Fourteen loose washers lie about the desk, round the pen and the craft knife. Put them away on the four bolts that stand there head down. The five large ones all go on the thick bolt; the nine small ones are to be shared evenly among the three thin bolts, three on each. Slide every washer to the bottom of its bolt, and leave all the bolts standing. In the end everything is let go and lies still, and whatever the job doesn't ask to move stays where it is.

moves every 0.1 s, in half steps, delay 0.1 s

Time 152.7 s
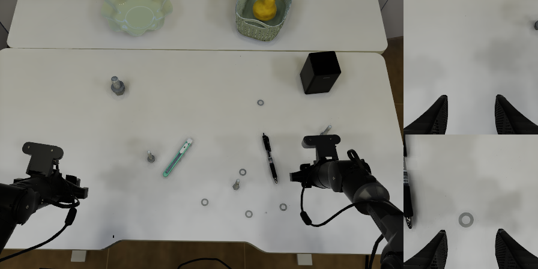C567 R564724319498596527600500507040 L423700307506590543599498489039

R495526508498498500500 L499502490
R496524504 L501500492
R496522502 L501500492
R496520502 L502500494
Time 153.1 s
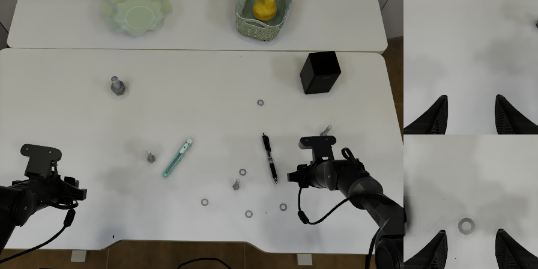C567 R564728319498596526600500507040 L422701307506590543599498489039

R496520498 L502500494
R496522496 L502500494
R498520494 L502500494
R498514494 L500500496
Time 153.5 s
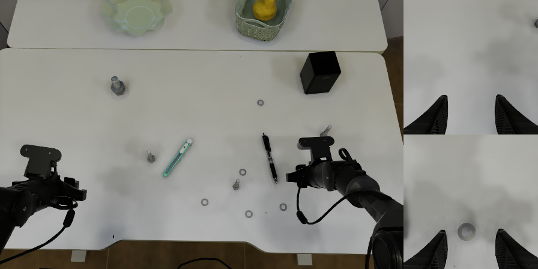C567 R563730320498596527600500507040 L423700306507590543599498489039

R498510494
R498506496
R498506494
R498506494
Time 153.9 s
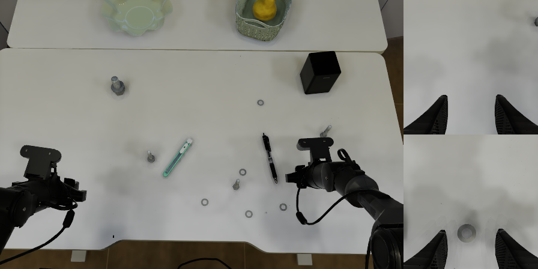C567 R563731320498596527600500507040 L423701306507590543599498489039

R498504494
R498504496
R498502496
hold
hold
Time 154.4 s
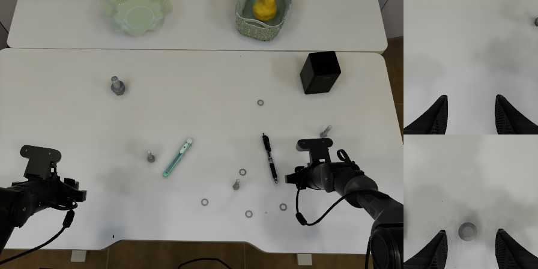C567 R563731319498596526600500508040 L423701306507590543599498489039

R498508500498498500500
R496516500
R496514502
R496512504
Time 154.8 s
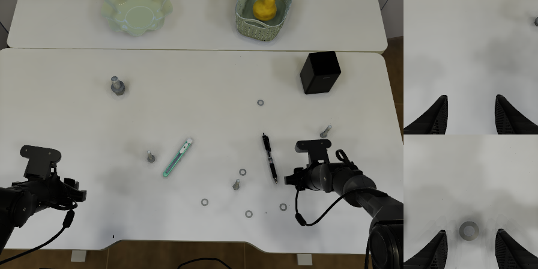C567 R563733319497597525600501509040 L423701306507590543599498489039

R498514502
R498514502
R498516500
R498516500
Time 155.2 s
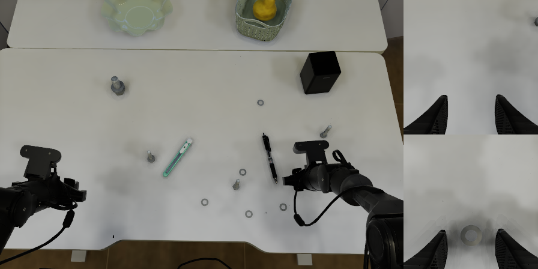C567 R562736319497597525600501509040 L423701306507590543599498489039

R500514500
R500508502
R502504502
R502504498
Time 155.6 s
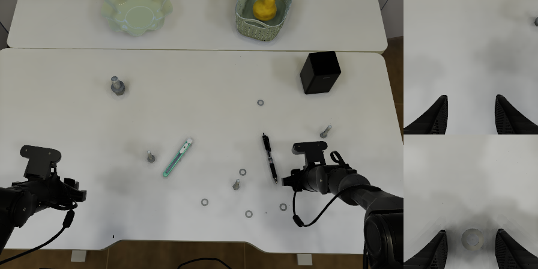C567 R562737320497597526600501509040 L423701306507590543599498489039

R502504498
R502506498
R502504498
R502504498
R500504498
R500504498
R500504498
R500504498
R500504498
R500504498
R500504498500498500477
